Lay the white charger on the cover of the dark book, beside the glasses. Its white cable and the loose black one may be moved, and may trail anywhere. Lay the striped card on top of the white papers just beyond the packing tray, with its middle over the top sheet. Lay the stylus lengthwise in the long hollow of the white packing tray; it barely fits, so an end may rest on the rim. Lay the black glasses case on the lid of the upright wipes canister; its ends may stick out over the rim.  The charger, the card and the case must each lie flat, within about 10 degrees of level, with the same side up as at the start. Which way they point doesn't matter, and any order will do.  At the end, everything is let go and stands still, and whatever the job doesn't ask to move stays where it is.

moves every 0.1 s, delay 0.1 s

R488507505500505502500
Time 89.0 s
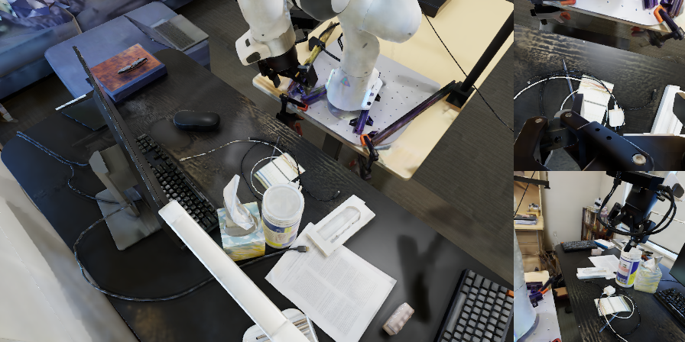C558 R531661413531594511583479448087e595556480

R476515511501510503500
R472517513501512504500
R466521517502514505500
R462523519502516506500
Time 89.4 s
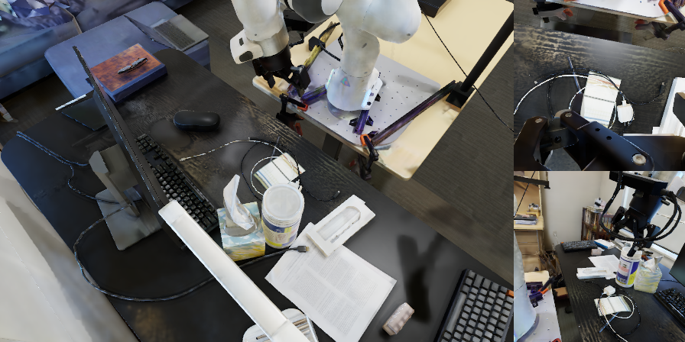C558 R526664415530595509579480442087e594556479

R459524520502517506500
R458525521502518506500
R457526521503518506500
R457526521503518506500
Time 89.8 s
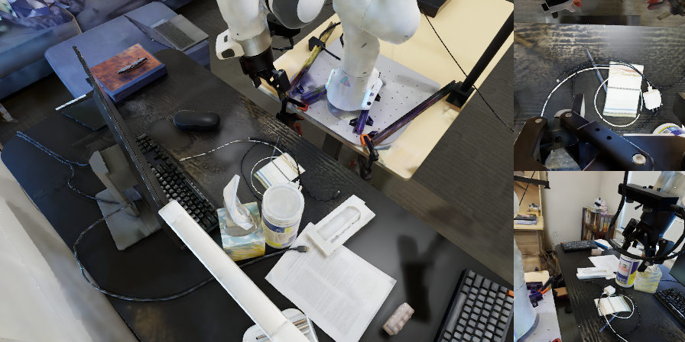C558 R515670420526596504570484430087e590555475

R457526521504518507500
R456526521504518507500
R456525521503518506500
R456524521503518506500
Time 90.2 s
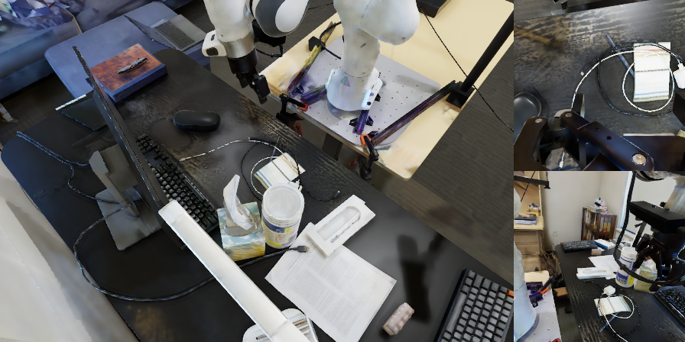C558 R503678425521598501557489419087e584555471

R454523521503518506500
R453523520503519506500
R453523519503519506500
R453524518503519505500
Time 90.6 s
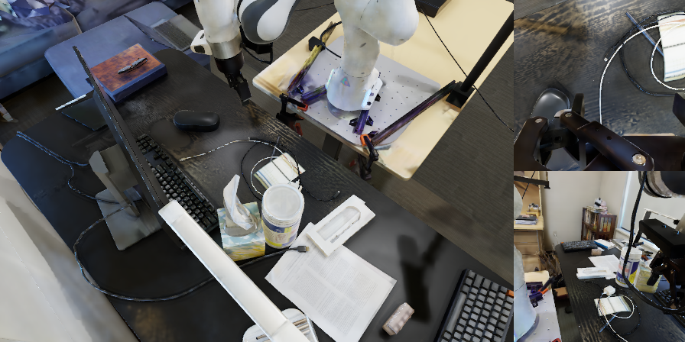C558 R490686432513599500541494409087e576556465

R453524518502519505500
R453525518502519505500
R453525518502519505500
R453526518502520505500
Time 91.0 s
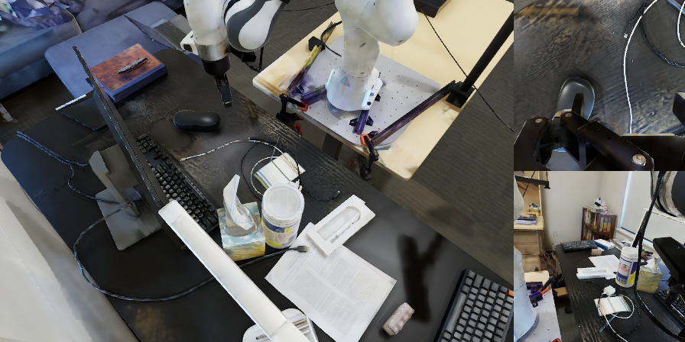C558 R480692436509600499527497404087e568557461

R453527518502521506500
R454529518502519505500
R455531518502517505500
R456532518502514504500
